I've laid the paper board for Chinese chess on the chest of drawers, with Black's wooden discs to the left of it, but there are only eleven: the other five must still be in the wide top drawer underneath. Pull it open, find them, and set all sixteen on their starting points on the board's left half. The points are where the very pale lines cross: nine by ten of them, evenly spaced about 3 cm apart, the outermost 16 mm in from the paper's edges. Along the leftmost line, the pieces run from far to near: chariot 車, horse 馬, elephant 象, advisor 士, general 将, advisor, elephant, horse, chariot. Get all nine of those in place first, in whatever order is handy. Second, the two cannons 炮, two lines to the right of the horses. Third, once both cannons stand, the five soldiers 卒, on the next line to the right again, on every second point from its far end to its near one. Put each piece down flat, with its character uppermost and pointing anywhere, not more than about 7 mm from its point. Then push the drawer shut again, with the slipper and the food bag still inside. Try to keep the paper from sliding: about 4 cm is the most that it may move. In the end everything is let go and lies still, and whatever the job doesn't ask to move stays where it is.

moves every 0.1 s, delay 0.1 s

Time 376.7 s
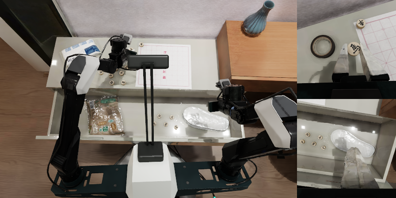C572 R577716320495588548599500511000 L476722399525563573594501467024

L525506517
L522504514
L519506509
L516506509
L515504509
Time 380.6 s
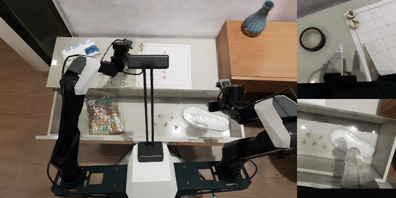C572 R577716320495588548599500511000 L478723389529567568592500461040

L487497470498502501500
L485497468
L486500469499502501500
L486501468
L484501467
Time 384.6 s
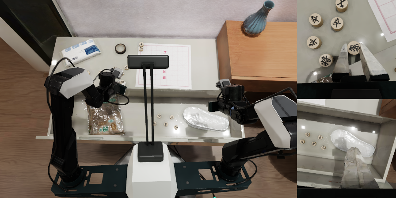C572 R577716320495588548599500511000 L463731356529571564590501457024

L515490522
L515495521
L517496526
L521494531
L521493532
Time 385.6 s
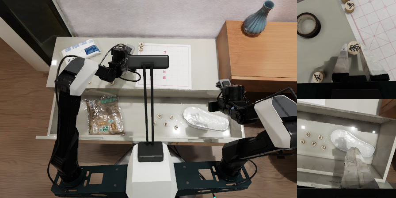C572 R577716320495588548599500511000 L478725383529570565591501458024

L517499523
L518499524
L515499520
L513501516
L512502514
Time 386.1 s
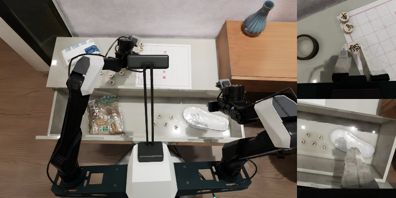C572 R577716320495588548599500511000 L484725394530570565591501458024

L511501513
L510501510
L506503506
L503505502
L501507500
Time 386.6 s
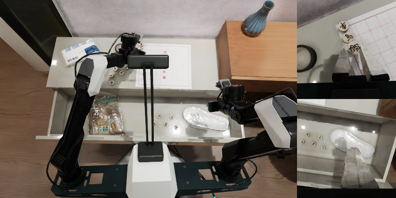C572 R577716320495588548599500511000 L487727399530570565591501458024

L500508500
L499508500
L498506501
L498503501
hold
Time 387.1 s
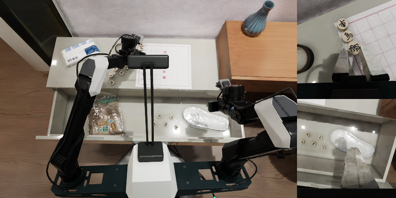C572 R577716320495588548599500511000 L487730400530570565591501458024

hold
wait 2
L500505499
L500510498
L499514498
L499515497
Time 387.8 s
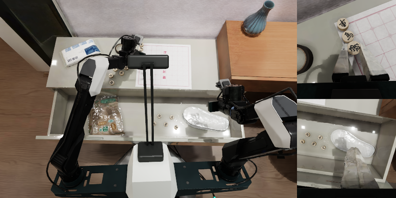C572 R577716320495588548599500511000 L487731400530569566591500458024

L499509498499500500514
L500503499500500500510
L500500500500500500506
hold
hold
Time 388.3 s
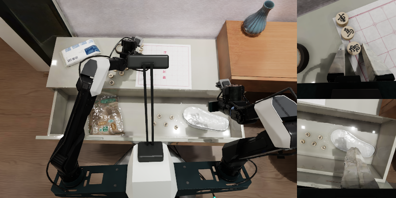C572 R577716320495588548599500511000 L487734399530569565591500458034

hold
L500487500
L500475500
L495474495501500500507
L491478490501500499507
L485487479500501500505
L480491473
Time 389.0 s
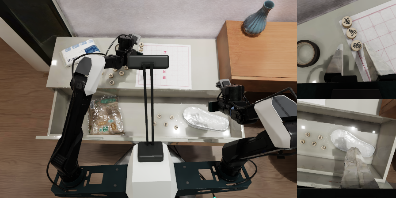C572 R577716320495588548599500511000 L483726397530569565591501458040

L476494469
L473493472
L480495480
L483499482
L485501483
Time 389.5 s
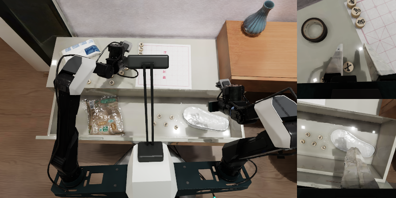C572 R577716320495588548599500511000 L474724385530570565590500457041

L484504483
L487502487
L489500490
L494500493
L496503497
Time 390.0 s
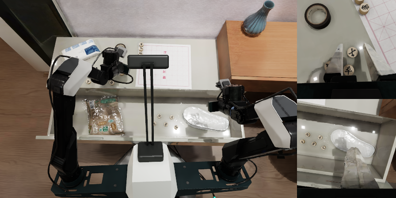C572 R577716320495588548599500511000 L468725378530570565590501457041

L498505500
L498508500
L499509499
L499511499
L499508499
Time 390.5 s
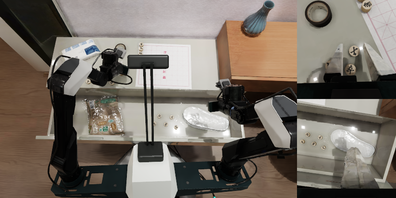C572 R577716320495588548599500511000 L467727379530569565591500457041

L499505499
L500502499
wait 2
L502504499
L504506498
L504511498
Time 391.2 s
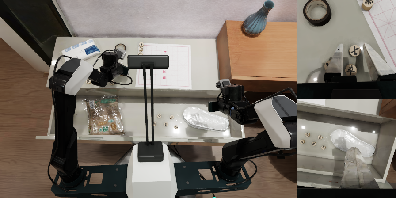C572 R577716320495588548599500511000 L467729379530569565590501457041

L503514498
L502514499
L501512499
L500507499500500500475
L500502500500499500475
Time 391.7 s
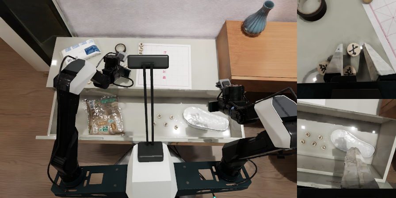C572 R577716320495588548599500511000 L468734378530570565590501457036

L500500500500500500485
L500500500500500500492
L500500500500500500492
L500500500500500500492
L500487500
L500475500
L512472509
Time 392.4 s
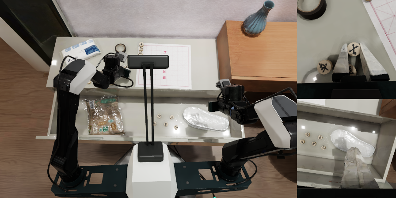C572 R577716320495588548599500511000 L467734378530571564590501457024

L525475518
L536485521
L536492519
L530496515
L526499513
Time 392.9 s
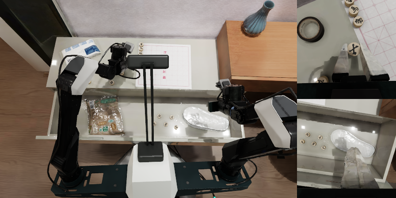C572 R577716320495588548599500511000 L477726386529570565591501458024

L522501512
L520502510
L517502508
L514500506
L509502504
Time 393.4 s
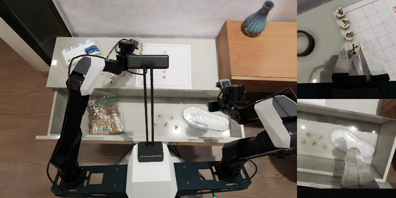C572 R577716320495588548599500511000 L485726391529570565590501457024

L504505501
L502507500
L500508500
L500507501
L499506501
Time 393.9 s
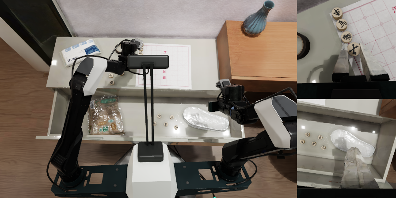C572 R577716320495588548599500511000 L487729392530570565590501457024

L499503501
hold
hold
hold
L501504501
L501508502
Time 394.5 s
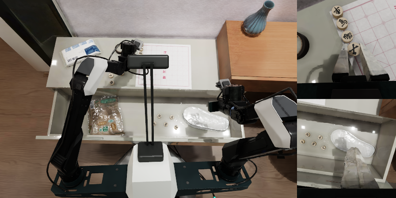C572 R577716320495588548599500511000 L487730392530570565590501457024

L501512501
L500511500
L500505501500500500514
L500501501500500500510
L500500501500500500506
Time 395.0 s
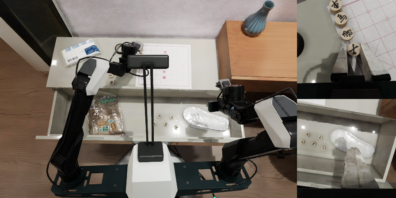C572 R577716320495588548599500511000 L487734392530570565590501457030

hold
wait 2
L500487500
L500475500
L494471494501500499507
L488473489502499498507
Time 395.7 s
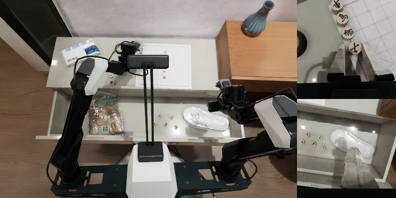C572 R577716320495588548599500511000 L485731392529571564590501457035

L481484477500500499505
L476492472
L482497479
L479497481
L477497477
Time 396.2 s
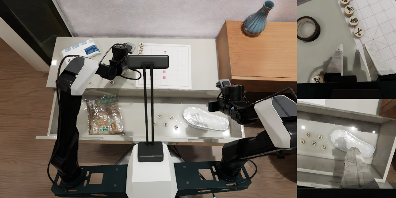C572 R577716320495588548599500511000 L478724383531570565590500457040

L478498478
L477499478
L475499476
L474501476
L474501476
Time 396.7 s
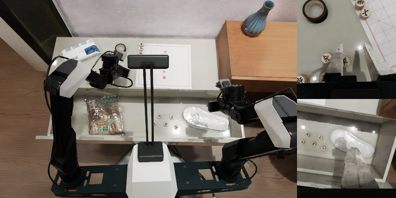C572 R577716320495588548599500511000 L467724373531570565590500457040

L473502474
L472503473
L475503475
L478504479
L482504482
